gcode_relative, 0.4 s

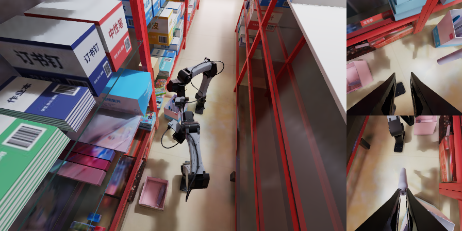R 121 -35 251, -21 58 -79, 98 16 -14, 15. L 118 173 248, 47 -17 -86, -37 -93 -1, 32. Camera 20 654 1130, 14 -58 -80, -97 -23 0

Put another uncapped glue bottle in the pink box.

T1 G91 G1 X-19.3 Y40.3 Z-7.9 A7.3 B6.6 C4.0 S9.2
T2 G91 G1 X-40.2 Y-23.6 Z3.3 A-1.9 B-2.6 C-16.1 S47.0
